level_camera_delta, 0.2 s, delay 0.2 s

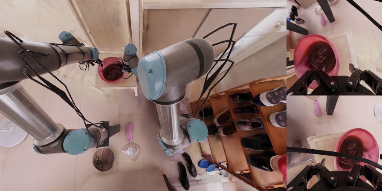R -139 798 440, -27 96 5, -94 -27 19, 87. L -387 797 487, 27 96 -6, -94 28 19, 88. Camera 1320, 4 97 25, 100 -4 0

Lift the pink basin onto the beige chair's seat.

R510466497500500500500 L489464503501500500499
